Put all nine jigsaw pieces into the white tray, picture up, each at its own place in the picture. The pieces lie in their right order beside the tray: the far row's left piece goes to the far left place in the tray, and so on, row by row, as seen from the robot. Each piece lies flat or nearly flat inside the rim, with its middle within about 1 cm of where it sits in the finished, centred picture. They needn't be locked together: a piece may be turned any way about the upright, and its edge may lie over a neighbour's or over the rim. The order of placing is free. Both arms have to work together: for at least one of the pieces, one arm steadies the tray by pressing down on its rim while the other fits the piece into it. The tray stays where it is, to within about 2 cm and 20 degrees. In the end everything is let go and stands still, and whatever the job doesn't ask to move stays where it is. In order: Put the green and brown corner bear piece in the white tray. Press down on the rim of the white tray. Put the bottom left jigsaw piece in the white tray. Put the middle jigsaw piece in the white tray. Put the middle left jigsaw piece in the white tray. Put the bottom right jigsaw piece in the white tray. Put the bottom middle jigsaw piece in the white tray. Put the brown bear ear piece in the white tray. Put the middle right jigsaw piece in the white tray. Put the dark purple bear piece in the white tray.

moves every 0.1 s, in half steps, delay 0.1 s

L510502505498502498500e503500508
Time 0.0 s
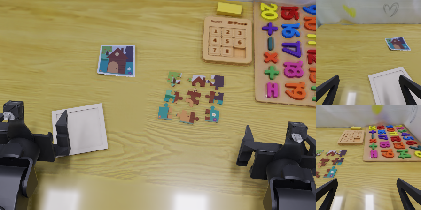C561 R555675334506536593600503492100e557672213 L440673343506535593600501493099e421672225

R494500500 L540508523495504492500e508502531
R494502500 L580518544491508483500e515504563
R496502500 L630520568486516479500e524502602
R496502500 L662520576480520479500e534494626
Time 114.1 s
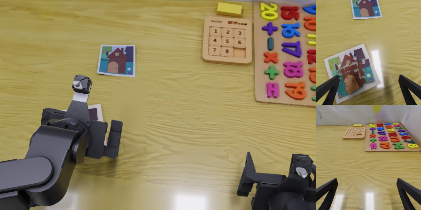C561 R553673319506536593600503492100e567667200 L466677336514580558598499478098e392630290

L503486492504506500500
L500486498504504500500
L500490500
L500490502
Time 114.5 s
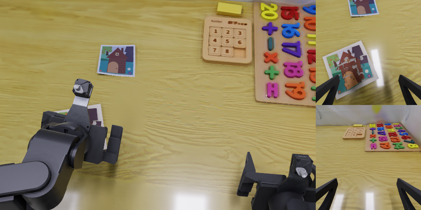C561 R553673319506536593600503492100e567667200 L467676334515580558597499477098e391629290

L500492504
L500492504
L498492504
L498492504
L500494504
L500496502
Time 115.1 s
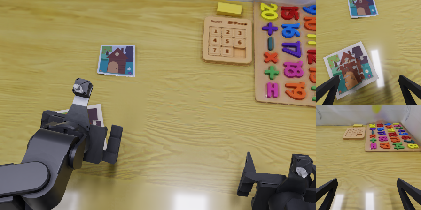C561 R553673319506536593600503492100e567667200 L466675334515580559597499476098e391629290

hold
hold
hold
hold
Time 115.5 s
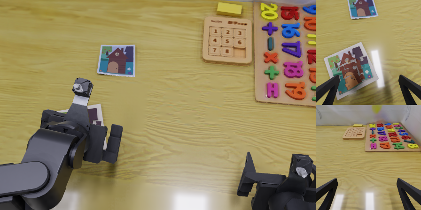C561 R553673319506536593600503492100e567667200 L467675334515579559597499476098e391629290

hold
hold
hold
hold
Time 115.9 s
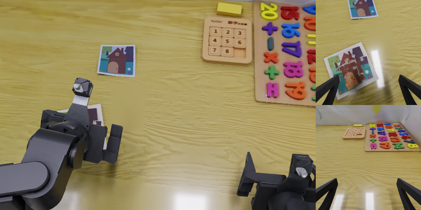C561 R553673319506536593600503492100e567667200 L467675334515579559597499476098e391629290

hold
hold
hold
hold
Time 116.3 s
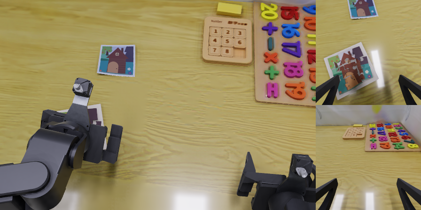C561 R553673319506536593600503492100e567667200 L467675334515579559597499476098e391629290

done
